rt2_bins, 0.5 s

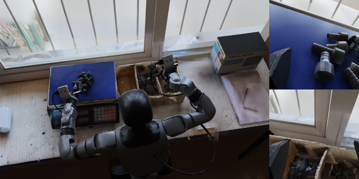R 368 -186 238, 94 15 -31, 15 -99 -2, 80. L 380 257 143, 97 -16 -18, -9 -94 34, 80. Camera -373 104 1319, 49 -11 -86, -21 -98 0

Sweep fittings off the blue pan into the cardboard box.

0 128 128 128 128 128 128 0 123 88 129 129 128 122 0
